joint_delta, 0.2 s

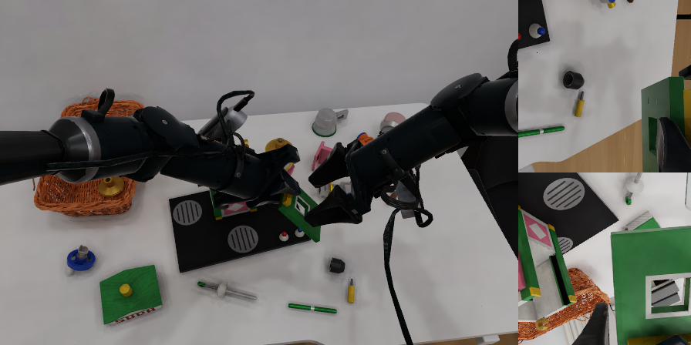R joints 6 101 -53 58 56 79, 294 -122 241, 0 71 -71, -92 28 28, 81. L joints -39 112 -71 -65 29 9, 310 -79 244, 12 -70 -70, -1 -71 70, 16. Camera 8 -5 695, 60 -7 -80, -11 -99 0

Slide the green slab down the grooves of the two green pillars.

R484482497477516511499 L500500500500500500484
